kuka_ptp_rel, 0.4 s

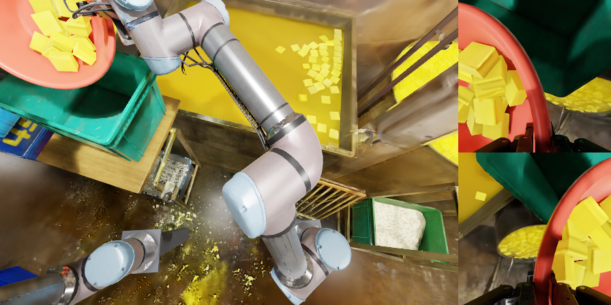R joints 124 -49 39 -138 -82 11, 688 318 591, 62 58 -53, -56 80 22, 18. L joints 114 -87 92 -147 -119 6, 601 621 590, 83 -17 -53, 5 97 -22, 18. Camera 111 -4 953, 34 -4 -94, -5 -100 3

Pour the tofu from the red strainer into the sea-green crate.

R: PTP_REL {A1 0.11, A2 0.29, A3 -0.39, A4 -0.07, A5 -0.12, A6 0.00}
R: GRIP(0.3)
L: PTP_REL {A1 0.09, A2 0.01, A3 0.29, A4 -0.63, A5 -0.03, A6 -0.04}
L: GRIP(0.0)
